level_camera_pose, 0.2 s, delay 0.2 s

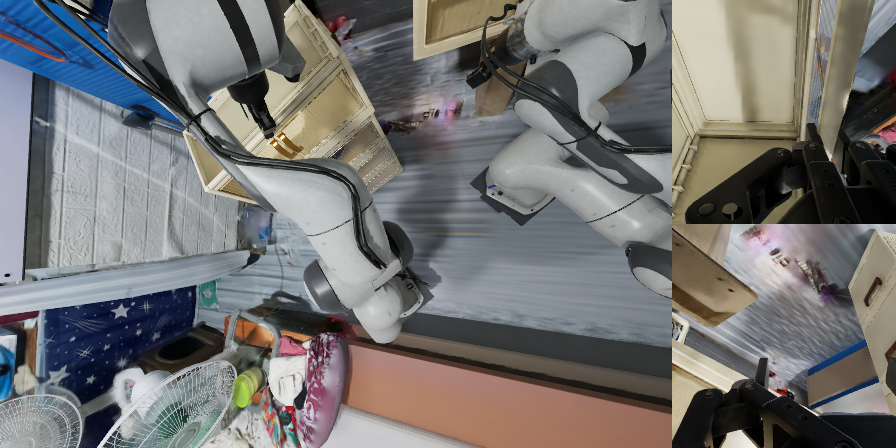R 113 689 431, -31 89 34, -72 1 -69, 88. L -363 448 243, -36 89 -27, 55 -3 -83, 14. Camera 1372, -39 92 5, 92 39 0
R528672358469589534428501431088 L409612311464589473555497417014

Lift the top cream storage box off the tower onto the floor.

L408609311461588474555500416000
